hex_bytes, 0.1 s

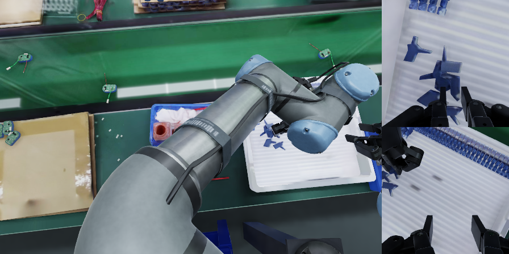R 455 602 159, -29 87 40, 81 0 58, 48. L 285 702 190, -13 99 -5, 92 14 37, 20. Camera 756, 1 96 28, 100 -1 0

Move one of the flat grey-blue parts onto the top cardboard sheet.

80080080080080080072880080680F800800800C49
